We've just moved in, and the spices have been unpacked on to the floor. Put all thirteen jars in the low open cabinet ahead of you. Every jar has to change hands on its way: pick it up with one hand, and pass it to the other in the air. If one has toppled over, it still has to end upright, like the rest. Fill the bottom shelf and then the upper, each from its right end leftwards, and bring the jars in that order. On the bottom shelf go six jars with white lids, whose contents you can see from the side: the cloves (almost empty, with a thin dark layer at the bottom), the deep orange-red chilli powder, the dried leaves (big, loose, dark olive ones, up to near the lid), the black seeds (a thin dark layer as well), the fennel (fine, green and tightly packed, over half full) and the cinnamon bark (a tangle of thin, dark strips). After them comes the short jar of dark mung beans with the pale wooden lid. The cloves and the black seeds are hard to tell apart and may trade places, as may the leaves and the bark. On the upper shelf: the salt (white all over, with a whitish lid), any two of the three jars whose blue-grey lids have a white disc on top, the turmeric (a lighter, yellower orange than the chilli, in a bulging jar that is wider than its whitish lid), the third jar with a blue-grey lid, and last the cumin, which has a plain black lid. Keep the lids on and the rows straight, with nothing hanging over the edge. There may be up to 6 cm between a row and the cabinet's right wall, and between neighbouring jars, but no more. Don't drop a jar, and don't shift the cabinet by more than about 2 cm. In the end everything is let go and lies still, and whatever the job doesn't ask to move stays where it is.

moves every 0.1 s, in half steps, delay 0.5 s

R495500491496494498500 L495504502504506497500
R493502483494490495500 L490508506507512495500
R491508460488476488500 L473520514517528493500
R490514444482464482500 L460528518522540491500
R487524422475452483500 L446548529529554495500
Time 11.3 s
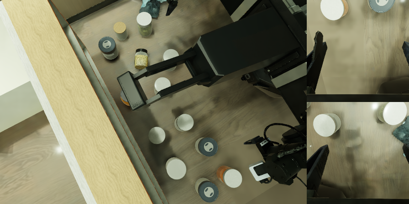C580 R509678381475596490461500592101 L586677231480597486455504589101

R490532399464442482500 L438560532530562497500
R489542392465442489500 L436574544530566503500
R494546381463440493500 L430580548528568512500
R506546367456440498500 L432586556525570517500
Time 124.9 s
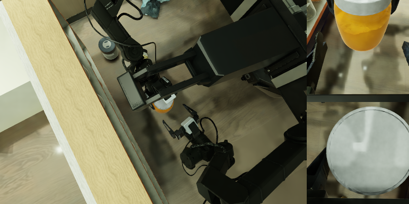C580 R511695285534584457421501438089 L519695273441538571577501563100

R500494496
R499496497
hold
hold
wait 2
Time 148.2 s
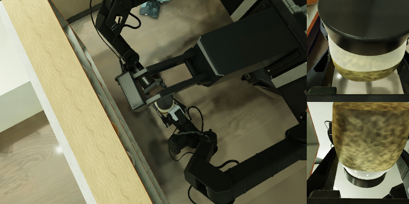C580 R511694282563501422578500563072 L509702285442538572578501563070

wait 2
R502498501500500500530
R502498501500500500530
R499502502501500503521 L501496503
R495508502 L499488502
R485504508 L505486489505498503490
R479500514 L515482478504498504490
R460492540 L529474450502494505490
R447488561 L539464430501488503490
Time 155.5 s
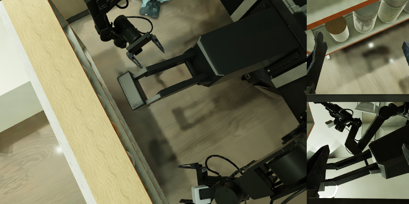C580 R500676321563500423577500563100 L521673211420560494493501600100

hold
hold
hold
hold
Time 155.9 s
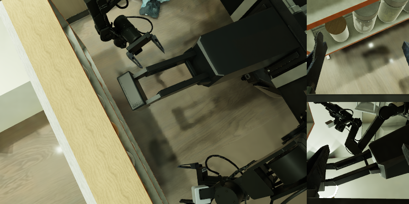C580 R500676321563500423577500563100 L521673211420560494493501600100

done
